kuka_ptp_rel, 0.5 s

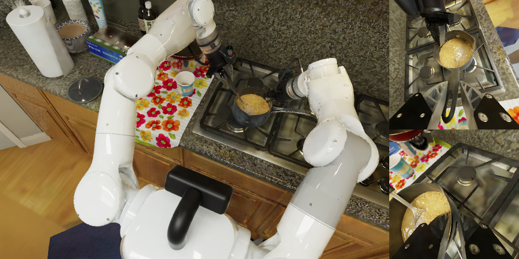R joints 29 -83 -71 -49 131 35 43, 648 -53 108, 30 46 -83, 66 -73 -17, 5. L joints -30 -73 48 -38 -69 -6 -79, 599 109 181, 14 -44 -89, -95 20 -24, 25. Camera -99 -67 886, 51 24 -83, 42 -91 0

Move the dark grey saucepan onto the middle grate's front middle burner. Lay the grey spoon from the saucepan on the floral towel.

R: PTP_REL {A1 -0.08, A2 0.06, A3 0.00, A4 0.01, A5 -0.05, A6 -0.07, A7 0.01}
R: GRIP(0.0)
L: PTP_REL {A1 -0.96, A2 0.18, A3 -0.69, A4 6.25, A5 -0.99, A6 -0.07, A7 -6.51}
L: GRIP(0.0)
